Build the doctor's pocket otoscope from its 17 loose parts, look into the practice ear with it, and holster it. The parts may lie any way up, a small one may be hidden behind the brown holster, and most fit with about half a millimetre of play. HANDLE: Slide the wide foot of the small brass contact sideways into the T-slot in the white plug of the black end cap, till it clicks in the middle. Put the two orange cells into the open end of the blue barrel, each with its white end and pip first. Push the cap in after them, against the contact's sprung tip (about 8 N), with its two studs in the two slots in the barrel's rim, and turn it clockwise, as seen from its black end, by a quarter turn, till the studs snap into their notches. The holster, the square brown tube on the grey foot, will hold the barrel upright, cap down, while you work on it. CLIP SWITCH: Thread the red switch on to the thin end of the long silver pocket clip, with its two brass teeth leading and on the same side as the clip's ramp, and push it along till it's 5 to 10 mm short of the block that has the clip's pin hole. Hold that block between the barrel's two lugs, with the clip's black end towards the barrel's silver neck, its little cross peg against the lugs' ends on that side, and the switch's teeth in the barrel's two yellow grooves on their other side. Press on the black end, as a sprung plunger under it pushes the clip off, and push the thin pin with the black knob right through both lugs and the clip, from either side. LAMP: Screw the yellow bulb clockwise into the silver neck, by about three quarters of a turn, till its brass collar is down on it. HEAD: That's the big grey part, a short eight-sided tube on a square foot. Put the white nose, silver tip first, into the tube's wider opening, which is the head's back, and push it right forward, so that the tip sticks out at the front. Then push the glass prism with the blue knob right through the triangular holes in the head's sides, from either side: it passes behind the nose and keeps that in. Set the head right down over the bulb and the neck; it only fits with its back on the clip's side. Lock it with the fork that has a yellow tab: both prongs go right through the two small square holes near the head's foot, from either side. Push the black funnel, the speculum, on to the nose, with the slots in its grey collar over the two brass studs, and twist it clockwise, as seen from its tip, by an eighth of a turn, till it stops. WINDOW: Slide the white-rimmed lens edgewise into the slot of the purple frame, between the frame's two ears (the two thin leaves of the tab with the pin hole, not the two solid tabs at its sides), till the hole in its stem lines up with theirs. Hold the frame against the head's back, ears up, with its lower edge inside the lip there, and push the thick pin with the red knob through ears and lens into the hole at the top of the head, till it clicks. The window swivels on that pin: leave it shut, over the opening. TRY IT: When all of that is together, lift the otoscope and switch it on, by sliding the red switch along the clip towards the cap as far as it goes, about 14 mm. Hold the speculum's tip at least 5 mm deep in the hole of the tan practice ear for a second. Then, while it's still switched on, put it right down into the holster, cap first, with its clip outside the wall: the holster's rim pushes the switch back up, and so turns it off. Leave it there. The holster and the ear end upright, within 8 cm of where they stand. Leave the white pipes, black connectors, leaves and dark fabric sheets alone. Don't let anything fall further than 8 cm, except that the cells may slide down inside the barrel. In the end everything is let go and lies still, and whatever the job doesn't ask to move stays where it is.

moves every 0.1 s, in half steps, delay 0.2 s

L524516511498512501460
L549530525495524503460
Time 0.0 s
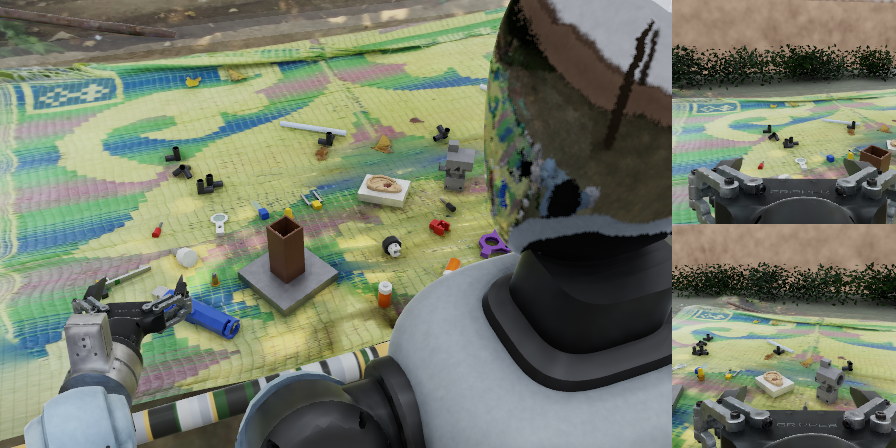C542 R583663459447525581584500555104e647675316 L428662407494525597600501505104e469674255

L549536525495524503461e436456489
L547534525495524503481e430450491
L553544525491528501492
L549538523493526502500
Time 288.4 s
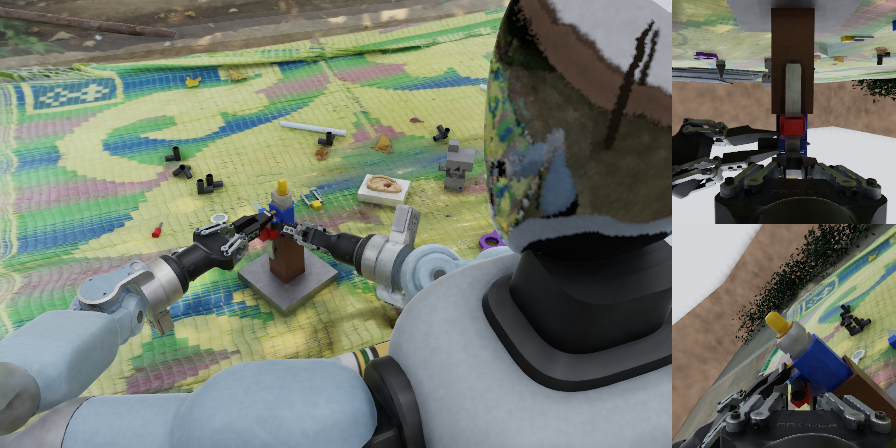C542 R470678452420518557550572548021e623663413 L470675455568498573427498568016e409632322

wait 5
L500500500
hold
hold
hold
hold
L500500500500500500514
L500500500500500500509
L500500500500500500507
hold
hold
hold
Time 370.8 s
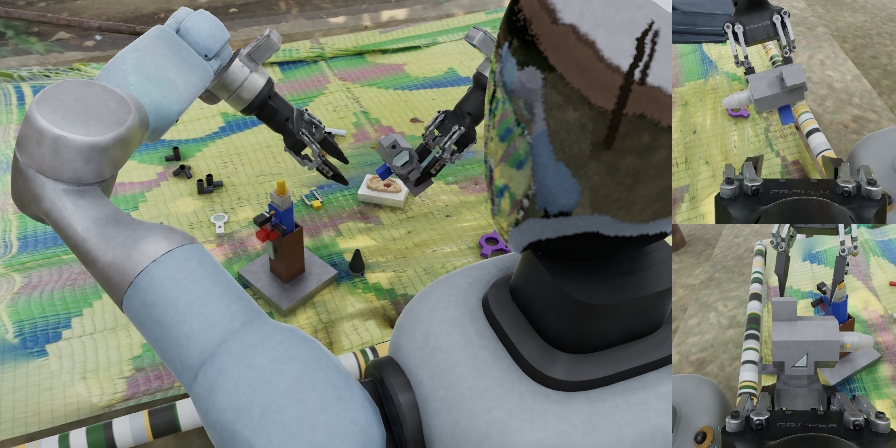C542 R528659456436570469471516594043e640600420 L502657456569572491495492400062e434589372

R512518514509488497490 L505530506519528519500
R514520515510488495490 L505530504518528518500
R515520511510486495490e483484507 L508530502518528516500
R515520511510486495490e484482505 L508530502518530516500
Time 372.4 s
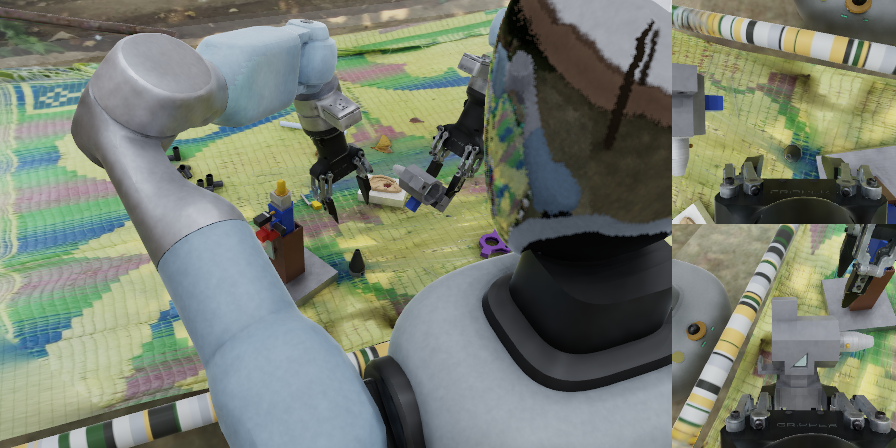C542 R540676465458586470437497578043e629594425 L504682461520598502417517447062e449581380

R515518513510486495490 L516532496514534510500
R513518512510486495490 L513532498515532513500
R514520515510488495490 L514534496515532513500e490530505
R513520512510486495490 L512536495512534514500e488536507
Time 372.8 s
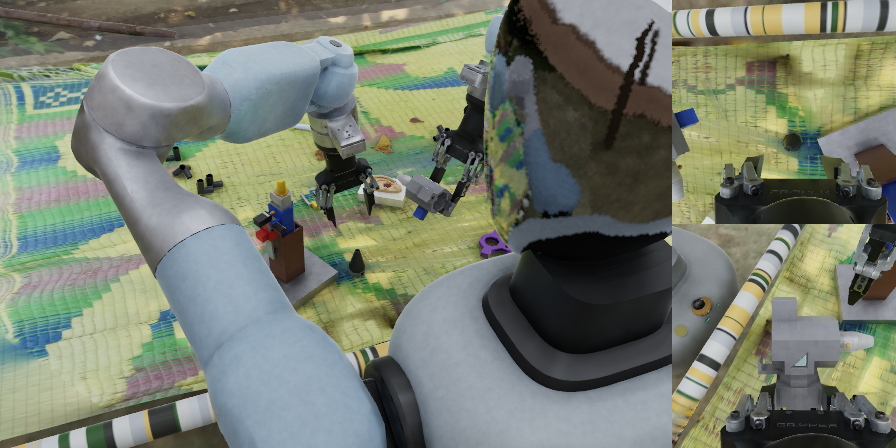C542 R544681467464589471430495571043e627592426 L505687463511599511406514470062e447585381

R513520512509486497490e487484500 L516538496513532512500
R513520512511488497490e487482500 L515540500515532513500
R518518516512488495490 L513548498515532513500
R510512509507490496490 L509550497508520509500
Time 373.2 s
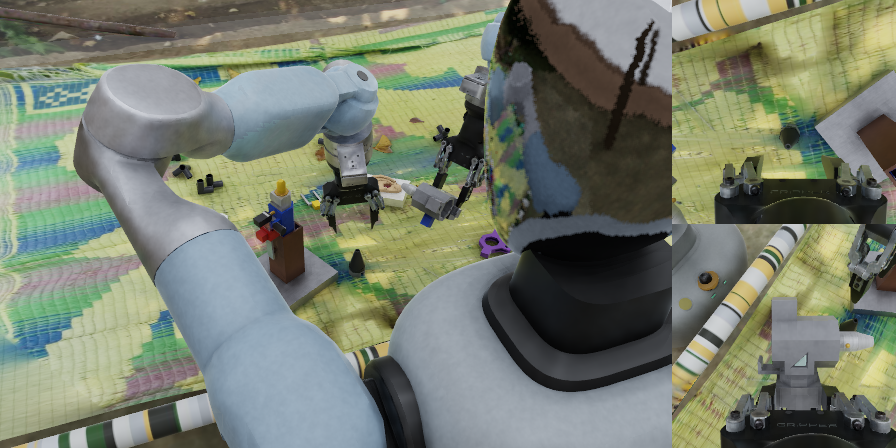C542 R547686469469592474423492564043e625591426 L506694464503598521400505494062e446589381

R505508506505494497490 L508548494501510504500
R503506505504494499490 L506538502
R503504503 L503530503502502501500
R501504502502498499490e489484501 L501524502502502501500
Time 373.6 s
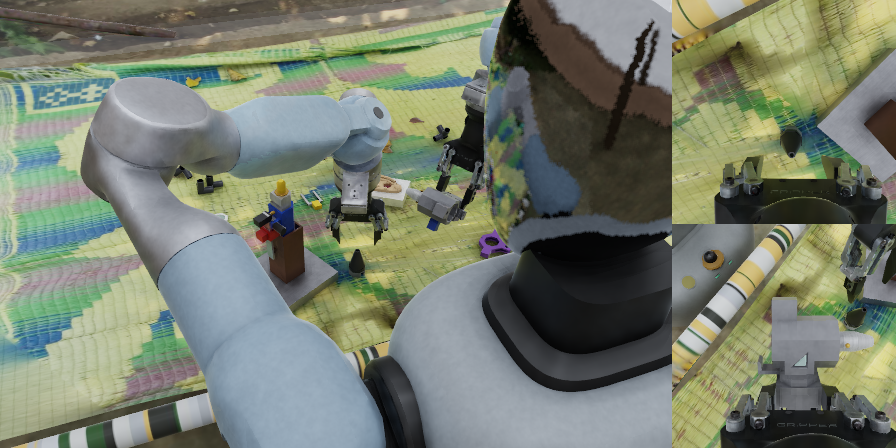C542 R549688471473594477419491558043e624590426 L508702464501597526400499507062e446593383

R501504502e487482500 L502522499
R503500503502496499490 L502520499499502502500
R501500504 L501518502
R501500504 L503518503502502501500
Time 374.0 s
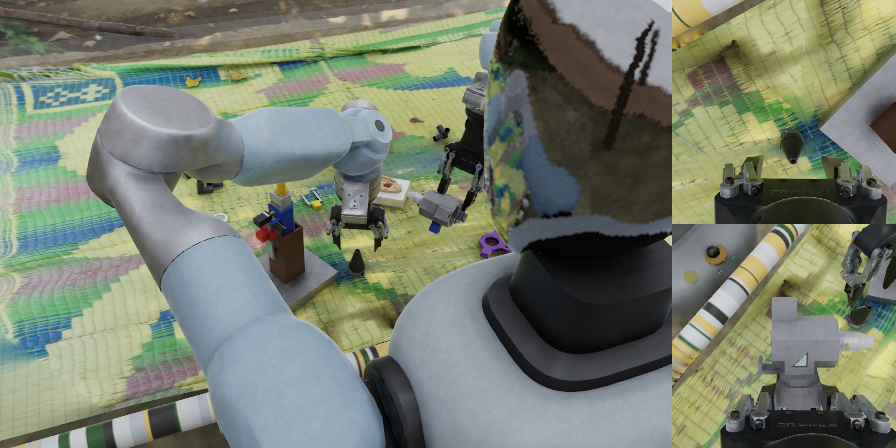C542 R550689471474594478419491557043e623588426 L508706465501596527400498508062e447596384

R501500504502498499490 L501518502
R501500504 L503512497
Re492490500 L503506497
Re494490500 L502502499
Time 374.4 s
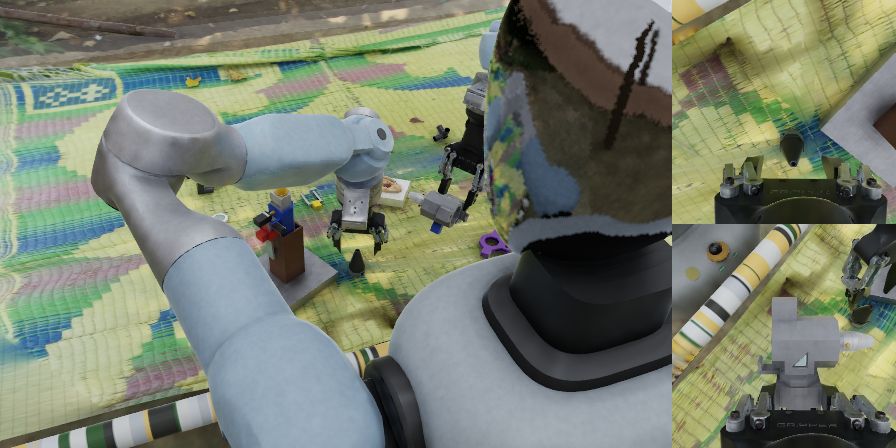C542 R550690472475594478418491556043e622588426 L508709465500596528401497510062e447597385

R499498504 L502502499
R499498504 L502502499
R499498504 L502502499
R499496504 L502502499
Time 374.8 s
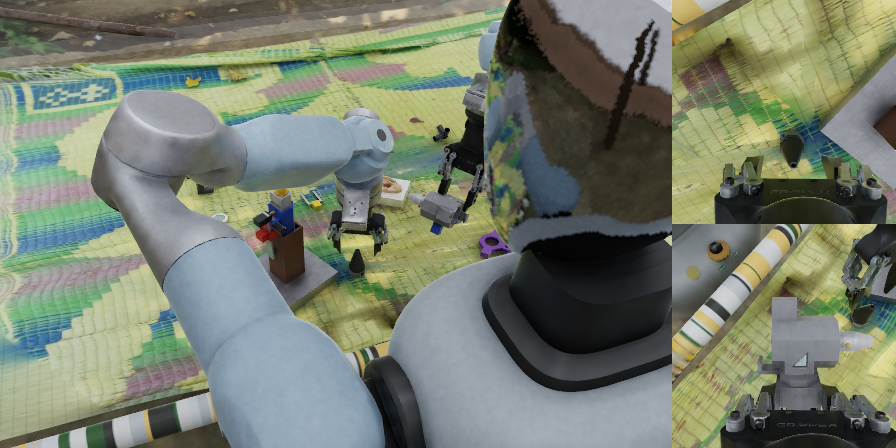C542 R550690472475594478417491556043e622587426 L508710465500596528401497510062e447598385

R497496503
R498498501
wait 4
L499512504500502500487
L500524506502500501487
L496532507502498501490
L498532508
L496520505
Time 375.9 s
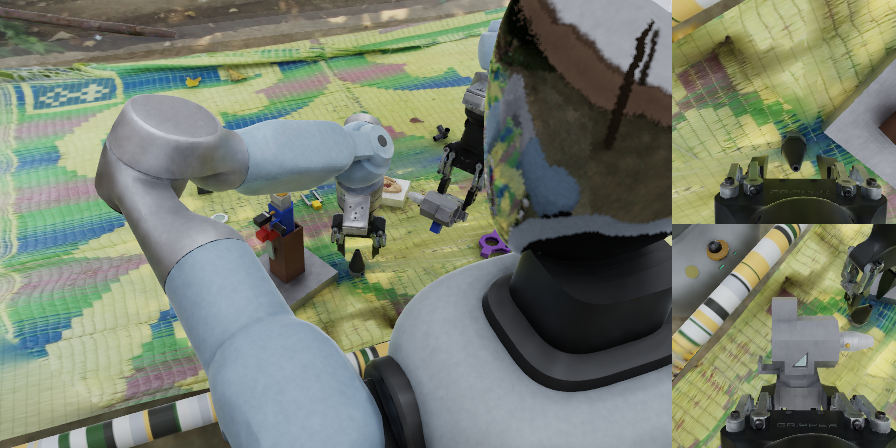C542 R550690472475594479417491555043e621587426 L509713466500596529401497510051e448599385

L498516506
L498516508502500499500
L496520507
L493512502
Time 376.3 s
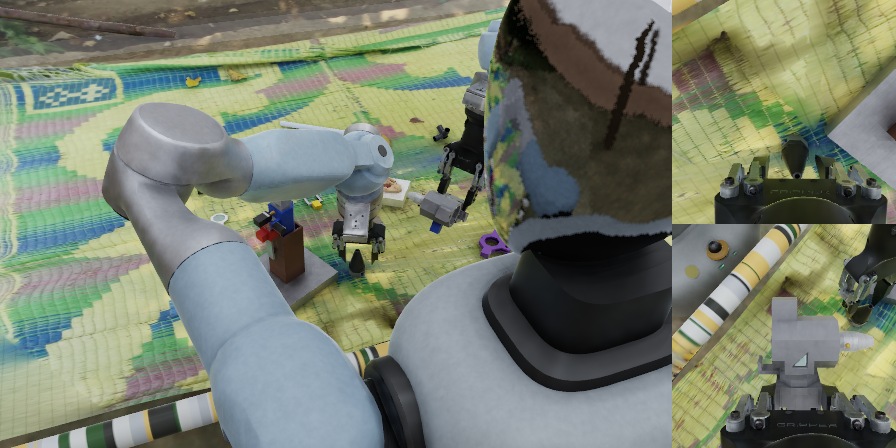C542 R550690472475594479417491555043e621587426 L509717467501596530401498510049e449602386

L494510505
L498510506
L498514506
L496514505
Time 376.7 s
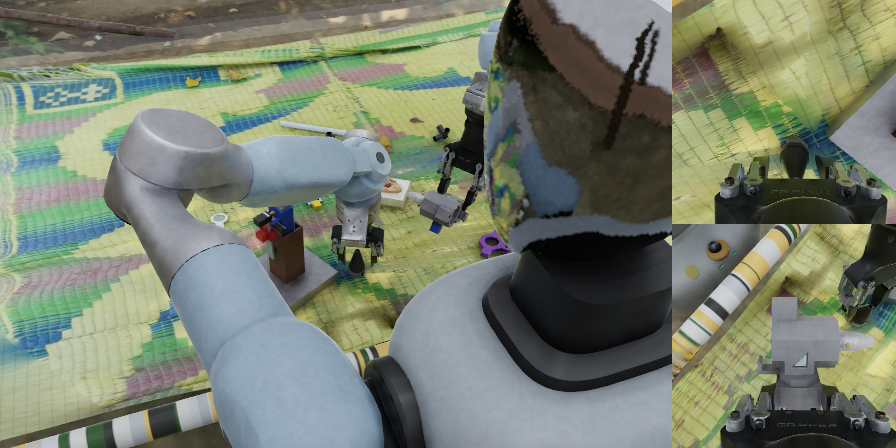C542 R550690472475594479417491555043e621587426 L508719468501595530401498510049e449604387

L494510505
L497506503
hold
hold
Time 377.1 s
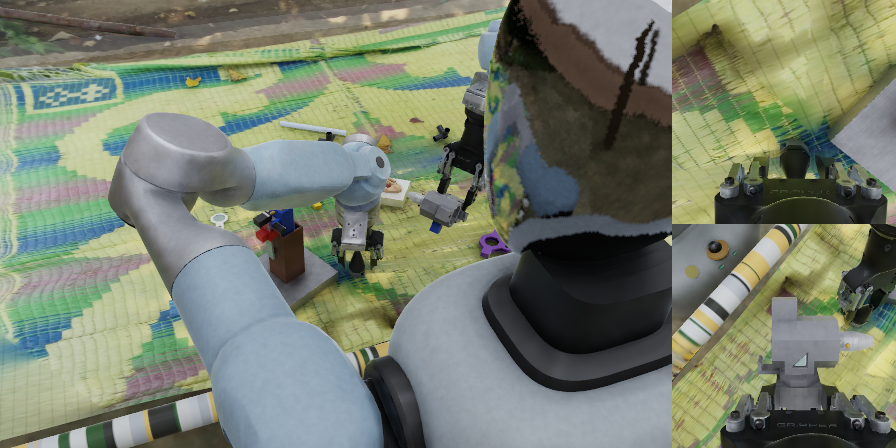C542 R550690472475594479417491555043e621587426 L508722468501595530400498510049e449606387

hold
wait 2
L498500499500500500460
L498500499500500500460
L498500499500500500462
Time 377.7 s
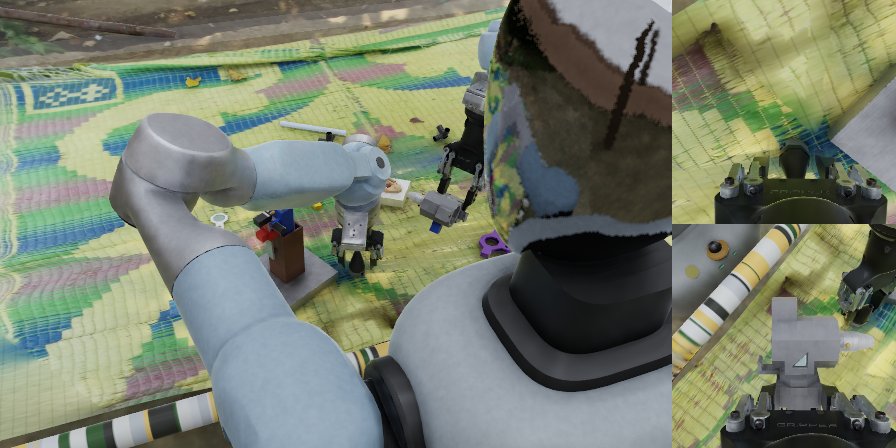C542 R550690472475594479417491555043e621587426 L508722469501595530400498510043e449606387

L498498499500500500470
L498498499500500500470
L500500500500500500470
hold
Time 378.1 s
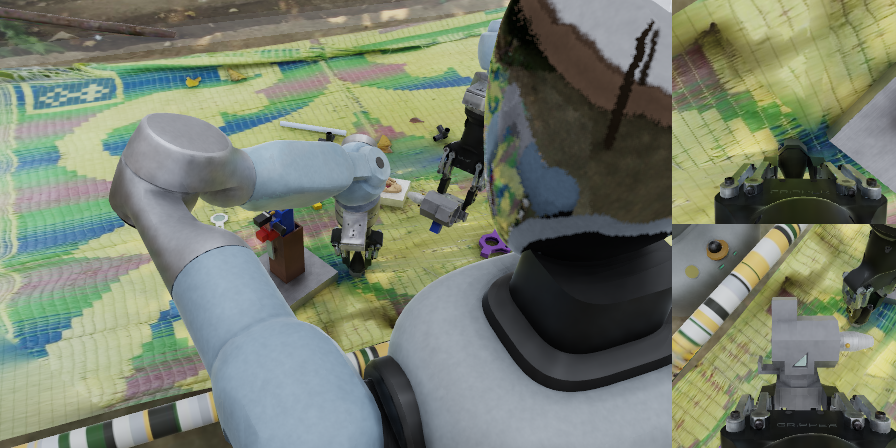C542 R550690472475594479417491555043e622587426 L508722469501595530400498510031e449605387

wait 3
R498500499506496502490 L504470493498494493490
R496500499511492505490 L507442485493488488490
R497498495509492505490 L504440493497490491490
R497498495509492505490 L512460489494486486490
R495498496513488506490 L518476476488480478490
R495498494513488506490 L512476481489478474490
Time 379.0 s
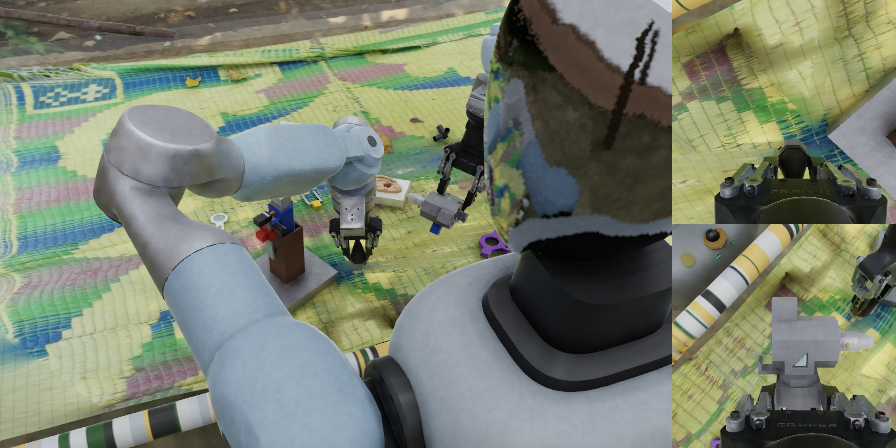C542 R549690472473595484415485551043e625586424 L509714466506596526400506502031e446602385

R494500492512488508490 L514478481489478474490
R496500493512488508490 L517478480489478476490
R496500493513488506490 L520476481489478476490
R494498492515488507490 L519472485489476474490
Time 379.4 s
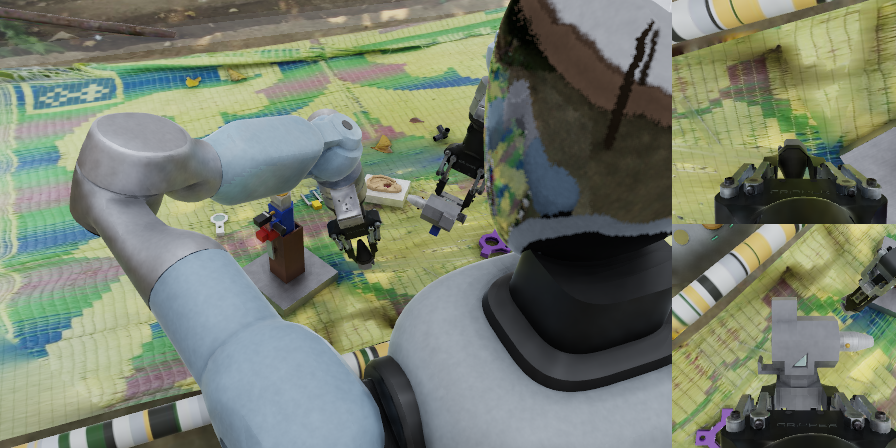C542 R548690472470595491412476541043e629585422 L512709462520596520404523484031e440602381

R492498491514488509490 L517470486487476473490
R494498492512488508490 L516468488487478475490
R494500492513486506490 L517466493489478476490
R494498494515486507490e531516487 L516460495489478474490e472520475
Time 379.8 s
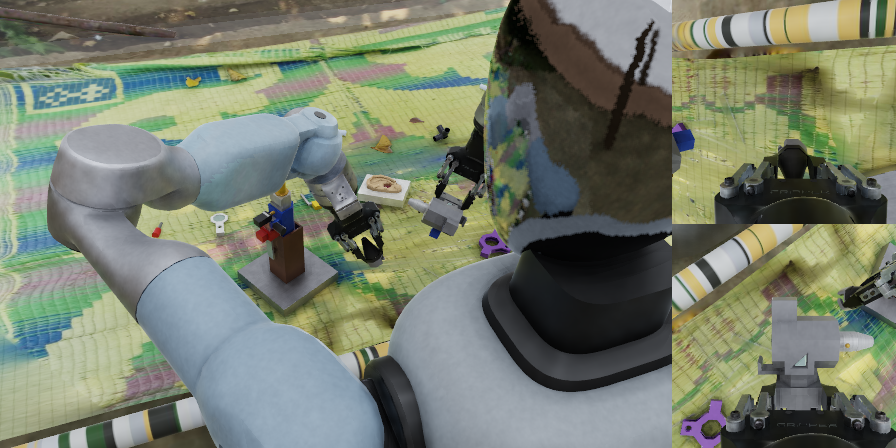C542 R548690472466594499411468531043e635586419 L516704458535592516414538465031e435604376

R494498494514488509490e531520487 L514460494489478474490e470524474
R490500491512488508490 L516456496488478471490
R493502489513488506490 L516454496487478473490
R492500491512488508490 L512450502489478474490
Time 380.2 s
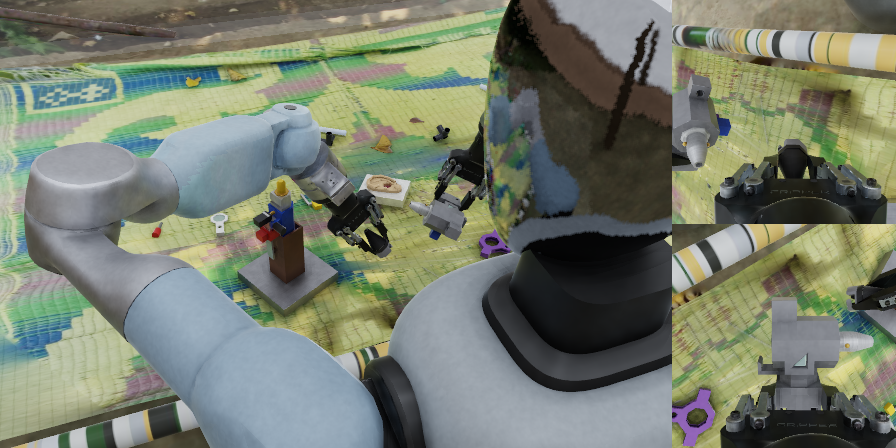C542 R547690472461592506410461518043e640588416 L519696457549586515430549449031e430607372

R494498494514488509490 L512448502489480474490
R494498494512488508490 L509452505489480474490
R492498491511490505490 L509458505492484479490e483520480
R493498496509494505490 L508468502495488484490
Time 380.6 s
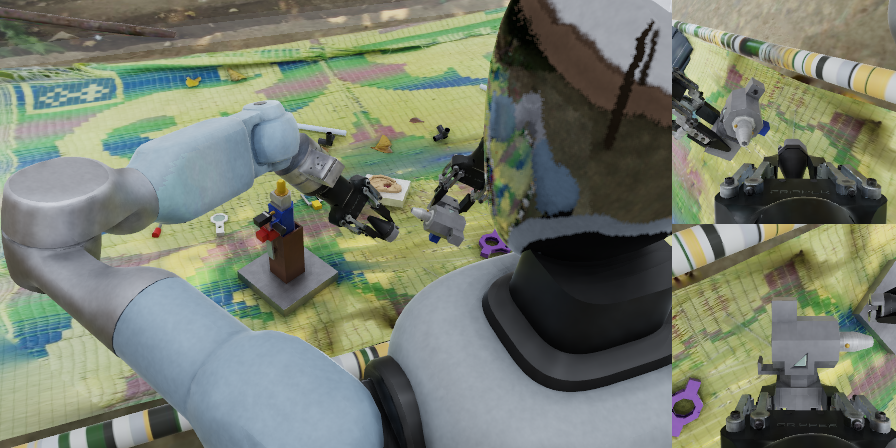C542 R546690472457589511411456507043e644590414 L521687458561577516447555436031e426609368

R495500494505494504490 L516476501496490486490
R497500497503496503490 L518484503495492488490
R497502497503496503490 L518488501497496491490
R499502498503496503490 L516490503498496493490
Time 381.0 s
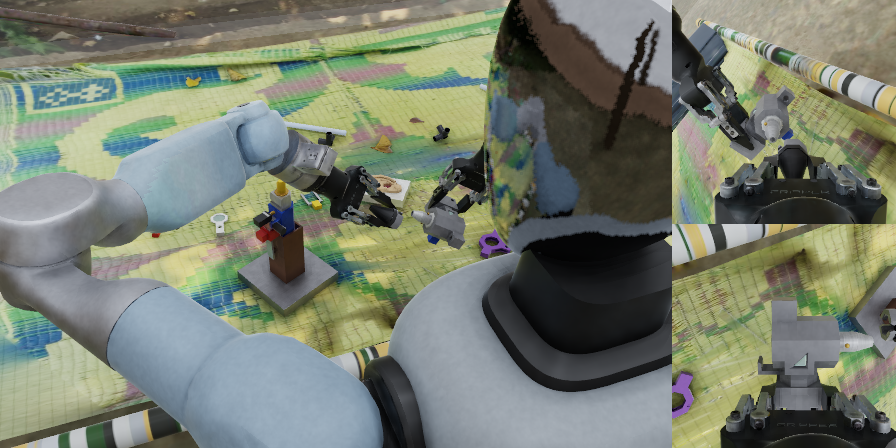C542 R545690471453587514412453499043e647591412 L523681459569570520462558428031e423612364

R499502498503498503490 L516490503498494493490
R499500498504498501490 L516490501498496493490
R497500495504496501490 L516490501498496493490
L510492503497498495490
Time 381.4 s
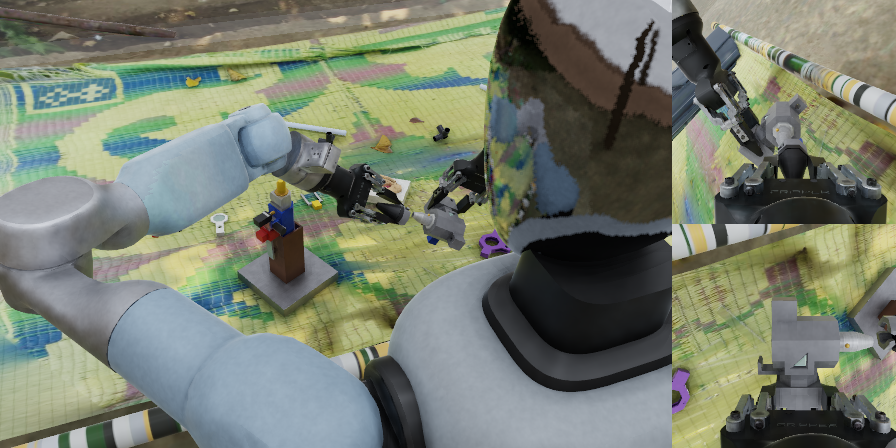C542 R545690471451586516413451495043e649592411 L526679459572566521468558425031e423613365

L507496498
L502496501
L502496501
L502496501
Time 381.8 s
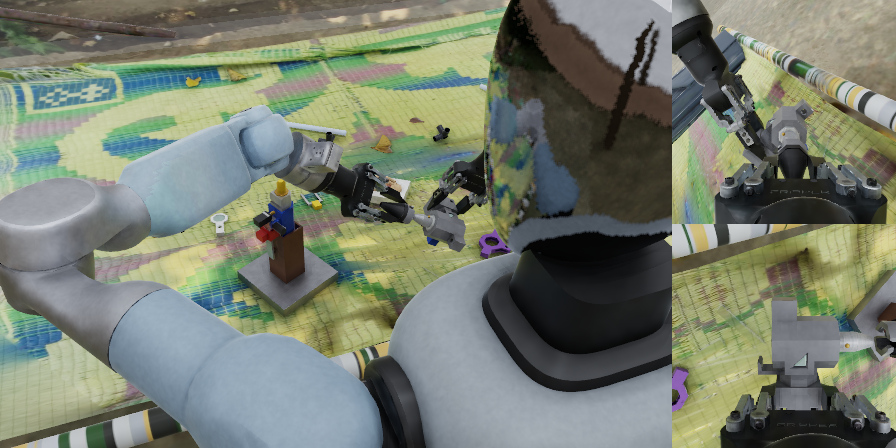C542 R544690471451585517413451493043e649592411 L528678459573565521471558424031e424614365

L502496501
L502496501
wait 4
L501504502504498501490
L503508505505496504490
L508512500
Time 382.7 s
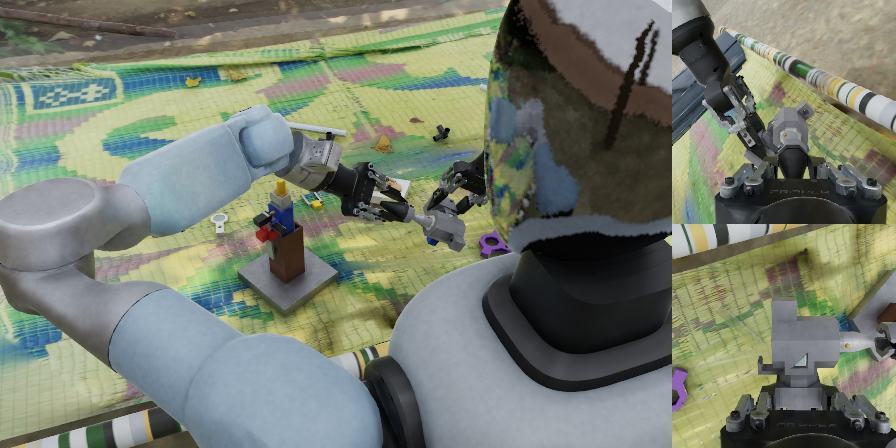C542 R544690471450585516413451493043e649592411 L528678460574564521471558424031e424614365

L513510498
L513510498
L511510497
L511512497
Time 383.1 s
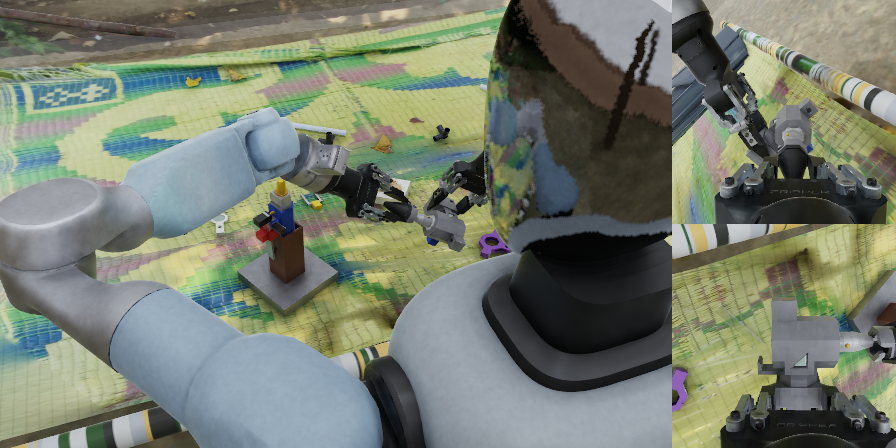C542 R544690471450585516413451493043e649592411 L529679461572565524471559425031e424614365

L513512498
L509508499
L502506499
hold
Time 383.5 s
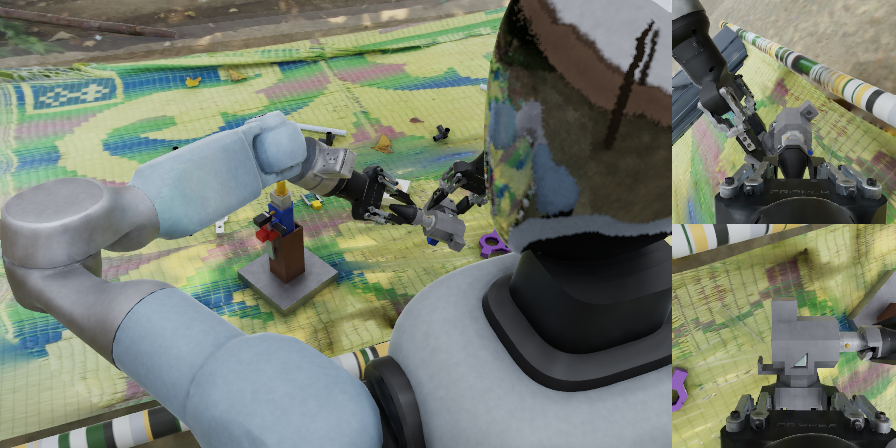C542 R544690471450585516413451493043e649592411 L532680461572565523471559425031e425614366

hold
hold
hold
hold
hold
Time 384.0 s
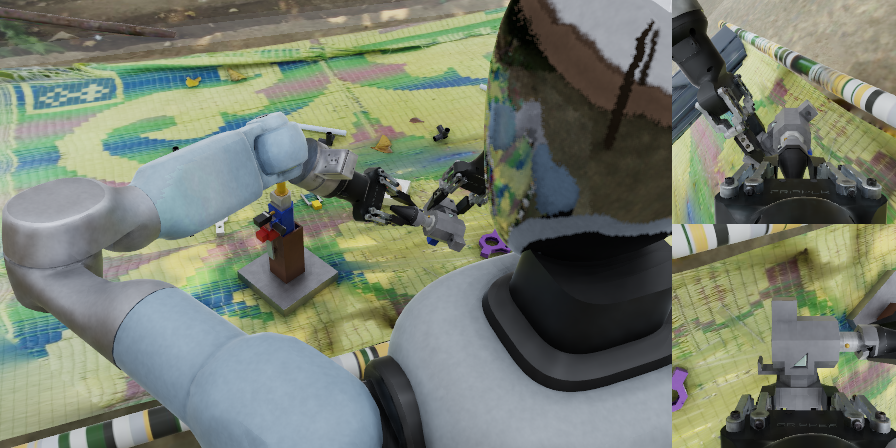C542 R544690471450585516413451493043e649592411 L532681461572565523471559425031e425615367

hold
L502500499
L502500499501502502490
L504500499
L504498499
L502498501
L502500501
L504500501
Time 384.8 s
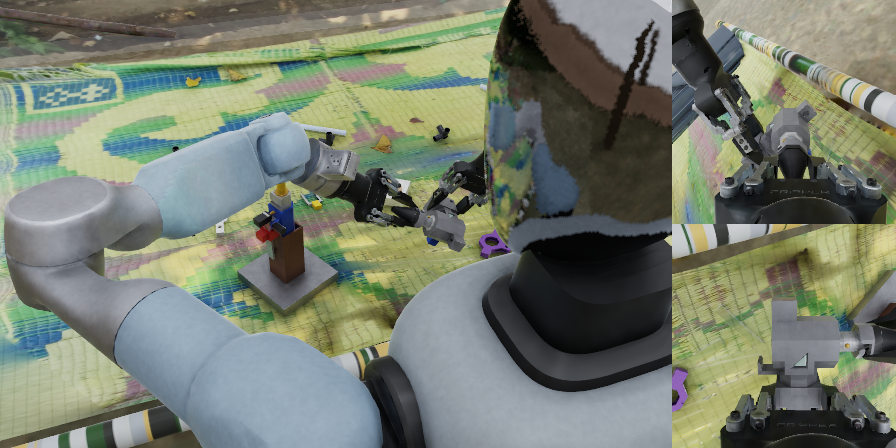C542 R544690471450585516413451493043e649592411 L533681460572566523470559425031e425615367

L504500501
L504500501
L504500501
L504502501
L506502500
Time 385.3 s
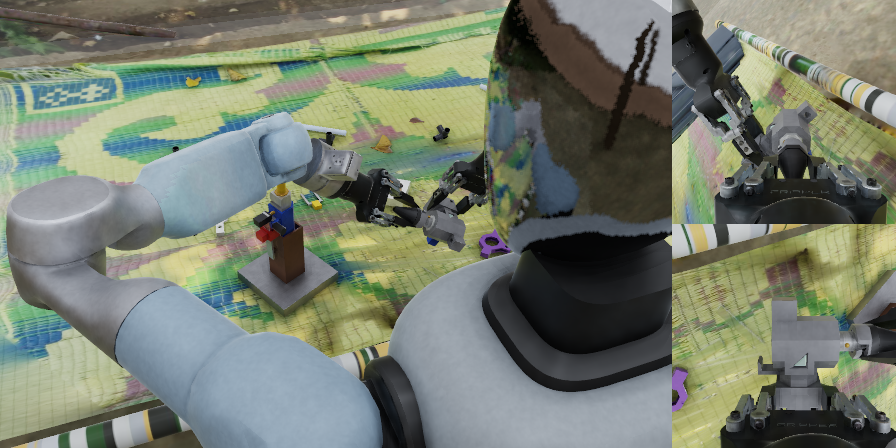C542 R544690471450585516413451493043e649592411 L533681461572566523470559425031e426615368

L510504501
L513506500
L508504500
L508504500
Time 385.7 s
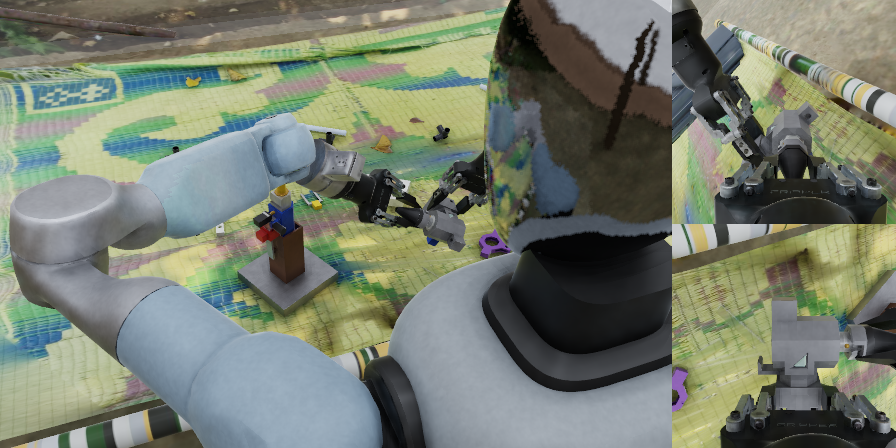C542 R544690471450585516413451493043e649592411 L535682461572566523470559425031e426615368

L512506502
L510506501
L510506501
L512506502
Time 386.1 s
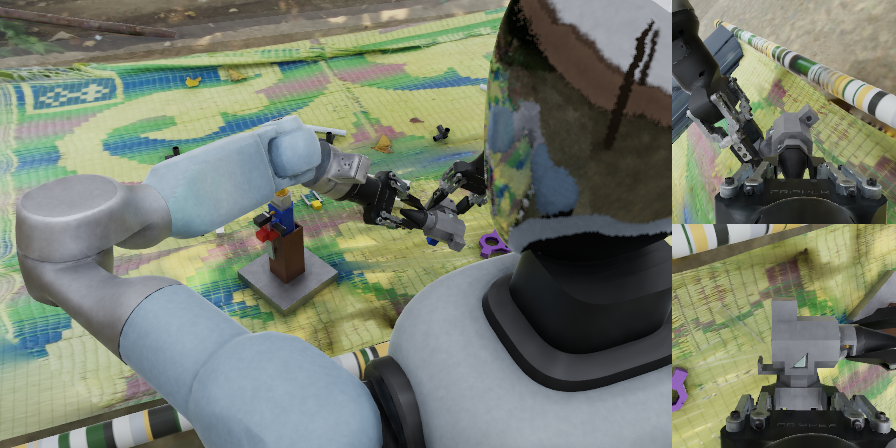C542 R544690471450585516413451493043e649592411 L536683461572566523470559425031e427615369

L511506499
R496498499 L507502498
R494496498 L505502497
R494496498 L505502497
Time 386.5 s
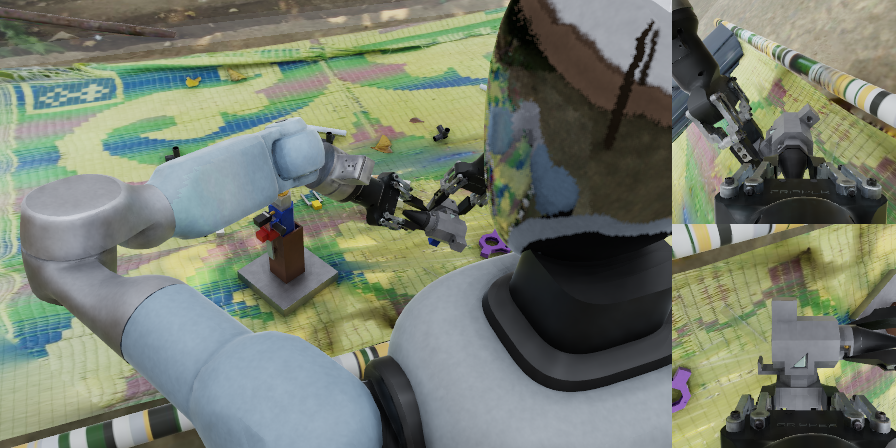C542 R545690471451586517413451494043e649592411 L537684461571566524470559425031e428616370

R494496498 L505502497
R494496498 L505500497
R494496498 L505502497
R494496498 L505502497
R494496498 L505500497
R494496498 L505500497511508499490
R494496498 L505500497523514501490
R494496498 L505500497527514500490
R494496498 L506500495527514500490
R495496496 L506502495525514499490
R495498496 L506502495525514501490
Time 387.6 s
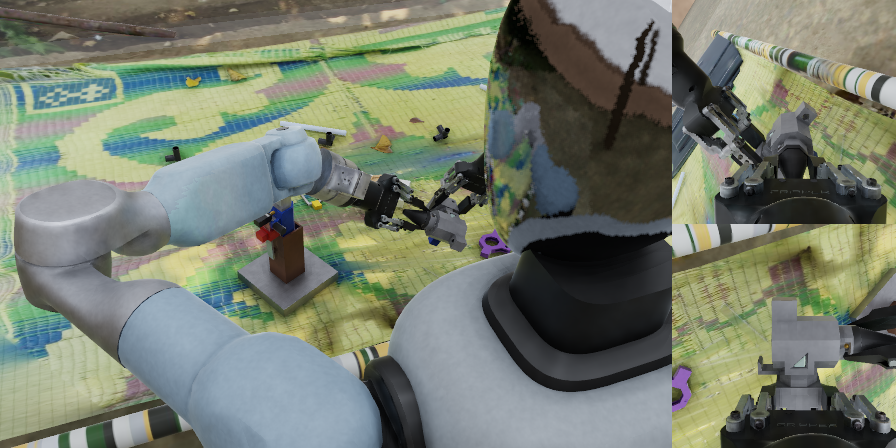C542 R545690471451586517413451494043e649592411 L538683462573563528463570439031e426617368

R495498496 L506500495525516501490
R493496496 L504500495525516501490e491526487
R493496496 L504500495525514499490e492528485
R495496496 L506500495525514499490
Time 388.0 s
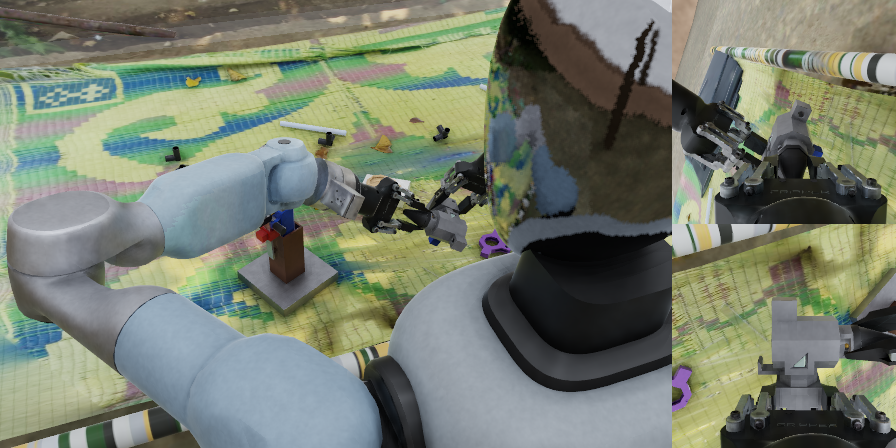C542 R545690471451586517413451494043e649592411 L538683462575558532457579456031e425618366

R495496496 L506500495527516500490
R495496496 L504500495527516500490
R493496496 L504502495525514501490
R494496498 L503500497525514501490
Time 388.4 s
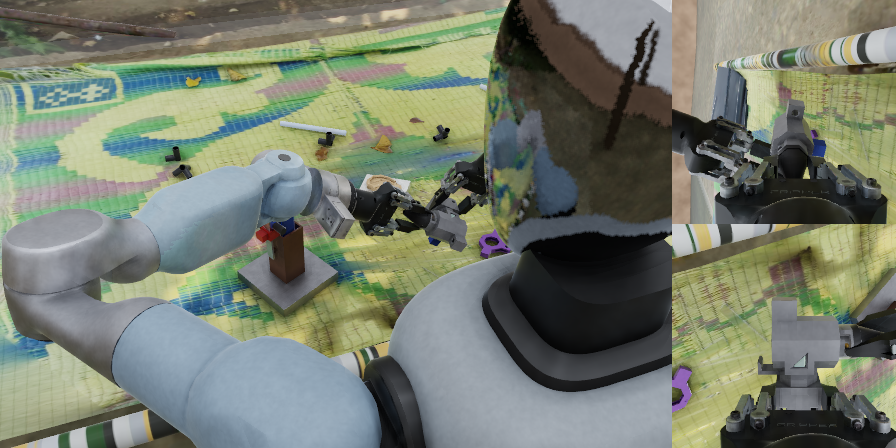C542 R545690471451586517413451494043e649592411 L538682461578552535452586481031e423623364

R494496498 L505500497525514499490
R494496498 L503502497525514499490
R494496498 L503502497515508500490
R494496498 L500500500500500500490
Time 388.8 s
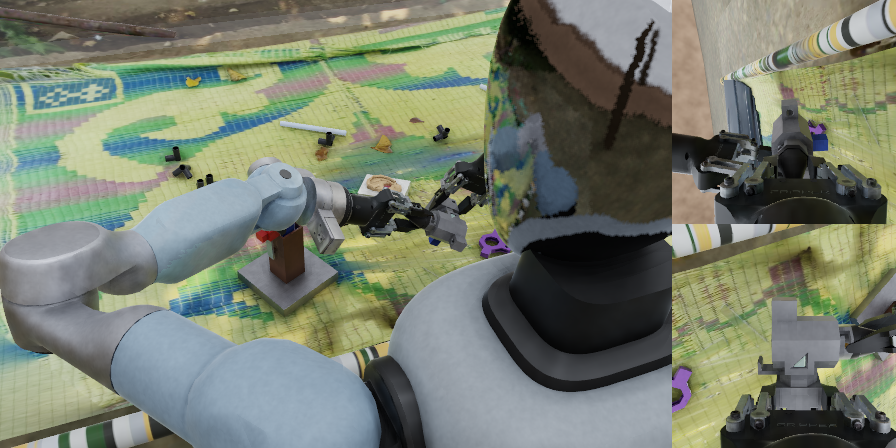C542 R545690471451586517413451494043e649592411 L539682461581546537450587503031e423625362

R494496498 L500500500500500500490
R494496498
R494498498
R494498498
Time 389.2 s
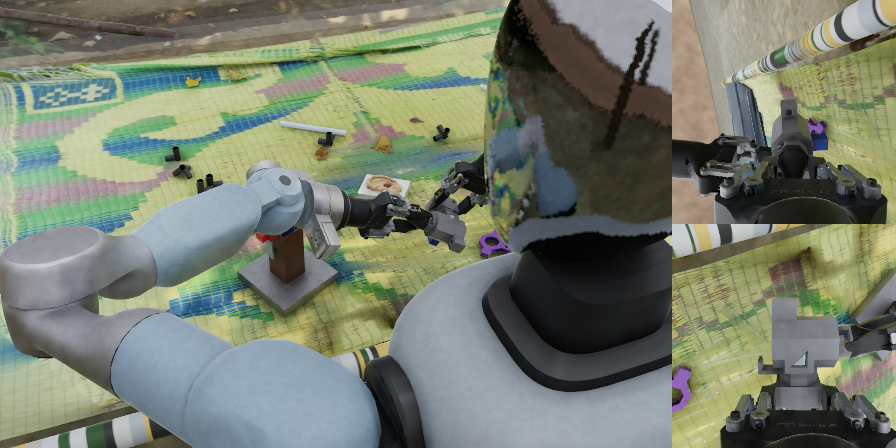C542 R545690471451586517413451494043e649592411 L538682461582544537450586507031e422626362

R495498496
R498498499
R501498502
hold
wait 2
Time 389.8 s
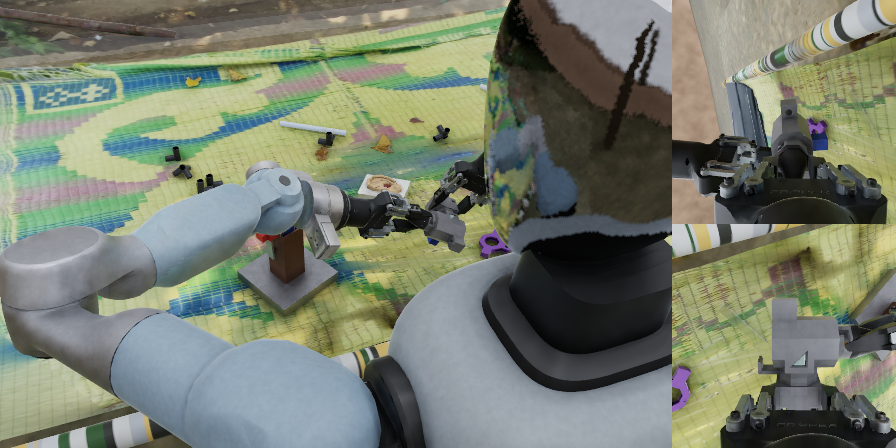C542 R545690471451585516413451493043e649592411 L538682461582544537450586507031e422627361

hold
L502502499500500500514
L502502499500500500509
L501500498500500500507
R506506500
R506506500
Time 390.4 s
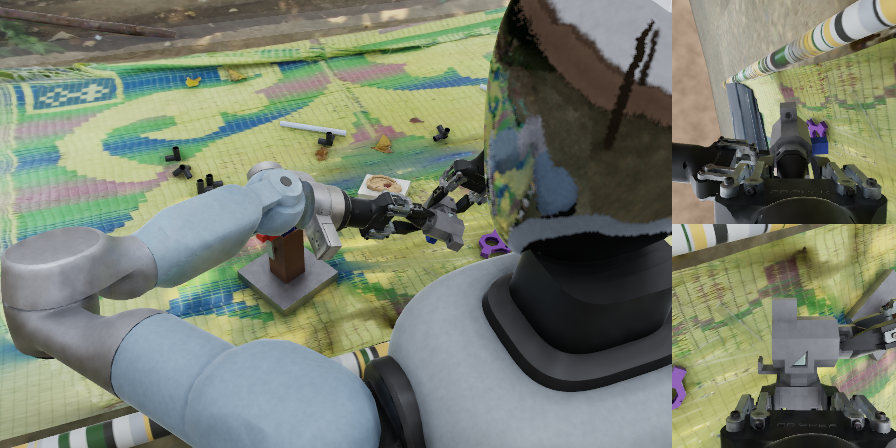C542 R544689471450585516414450493043e649592411 L539682461582544537450586507038e423627362

R506504500
R506504500
R506504500
R504504501
R504504501
R504504501
R504504501
R504504501
R502502501
R502502501
R502502501
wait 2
L474490490
L449478482500498500500
L435472480
L465480483498498499500
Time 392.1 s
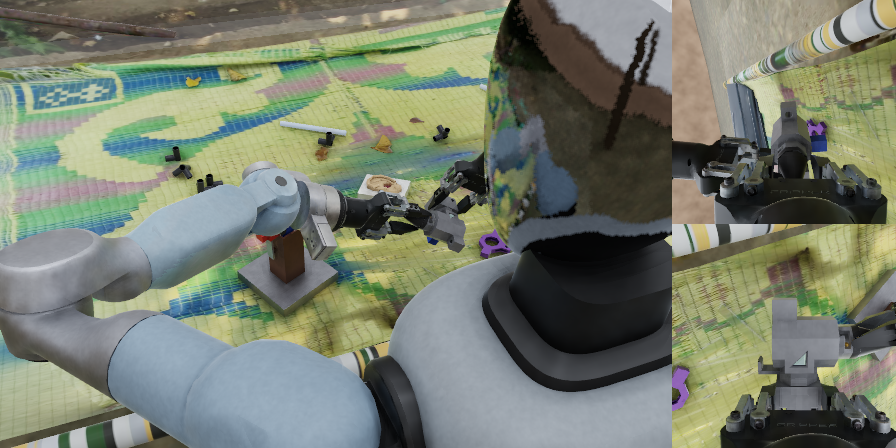C542 R545690471450585516413451493043e649592411 L537681460582544537450586507039e421626360

L466484481498494499500
L453484469498492501500
L437482466498490501500
L467488477
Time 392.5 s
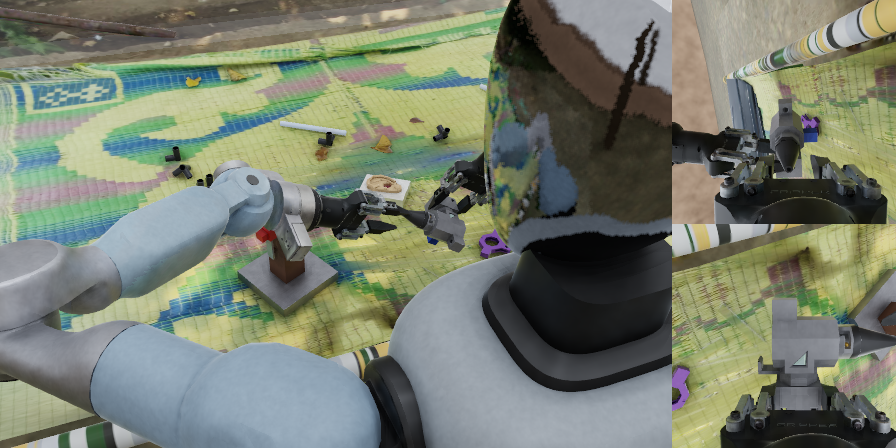C542 R545690471450585516413451493043e649592411 L525677456580545540450586504039e416623351

L465494477496494499500
L451494468494488500500e481478446
L433494467495484503500e478476428
L467494477498492501500
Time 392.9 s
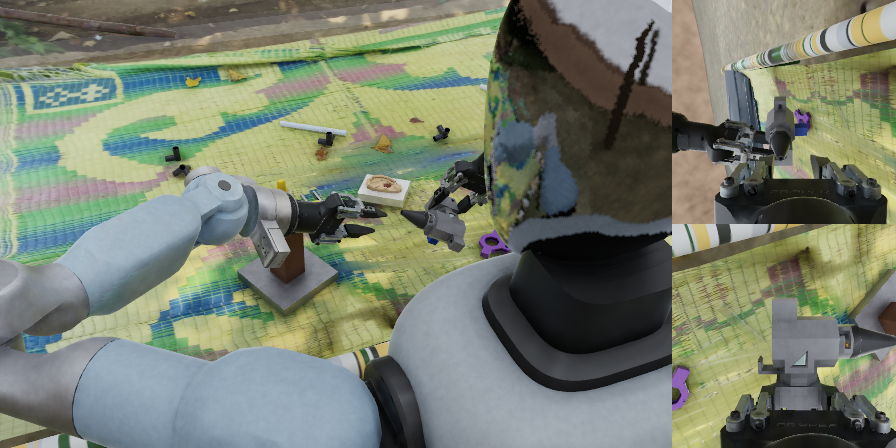C542 R545690471450585516413451493043e649592411 L515675451577546544450586499039e411620340

L465496479496492499500
L449494474494488500500
L429494472494484500500
L464494481498492499500
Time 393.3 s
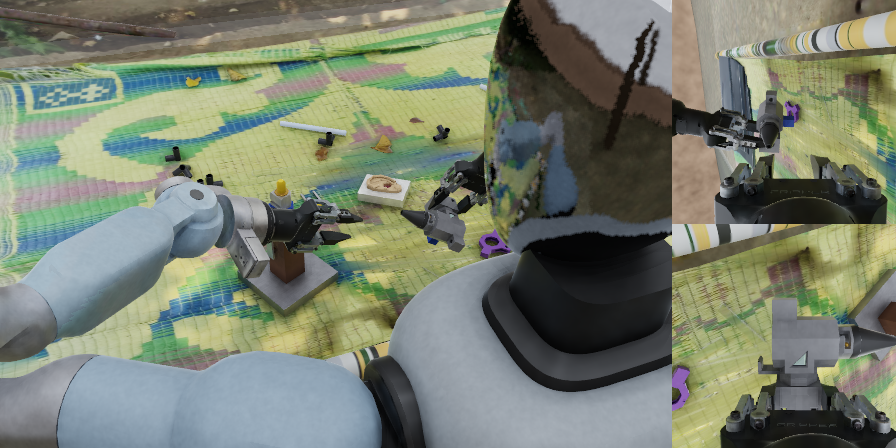C542 R545690471450585516413451493043e649592411 L505673446573548549450586491039e408617329

L462500482496490501500
L448498478494486500500
L429494478494482500500
L460498486496490501500
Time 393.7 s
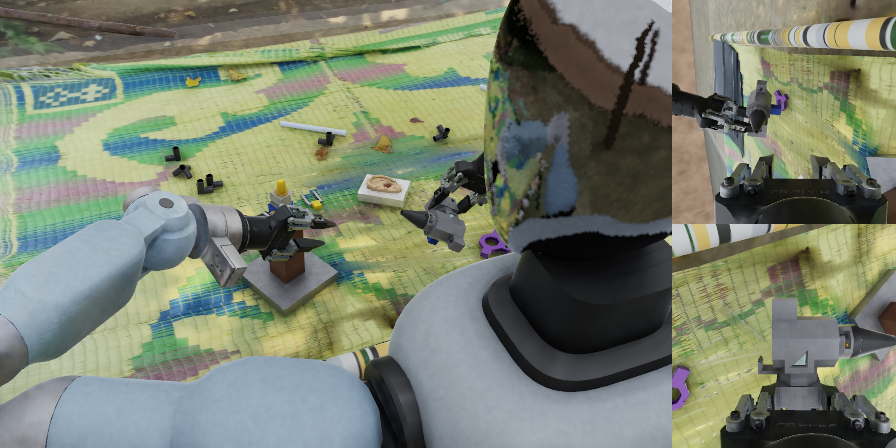C542 R545690471450585516413451493043e649592411 L494673442568550554451585484039e406616319

L459498490496490501500
L443498487492484500500
L425498485492480500500
L459500491496488499500
